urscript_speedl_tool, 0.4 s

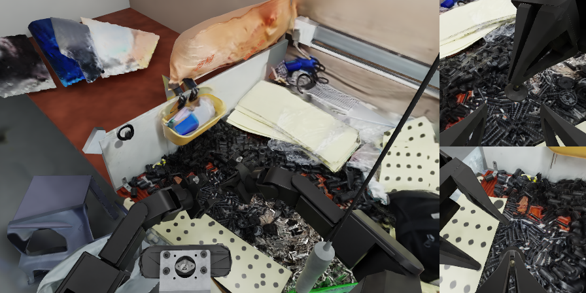R 40 726 552, -74 57 36, 44 0 90, 5. L -1 739 536, 74 39 55, 51 21 -83, 59. Camera 855, 2 71 70, 100 -3 0

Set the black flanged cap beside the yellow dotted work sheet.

speedl(in_tool([0.000, 0.000, 0.000, 0.00, 0.00, 0.00]), a=5) # right
rq_move(255) # right
speedl(in_tool([-0.007, 0.004, 0.017, 0.00, 0.01, 0.00]), a=5) # left
rq_move(98) # left
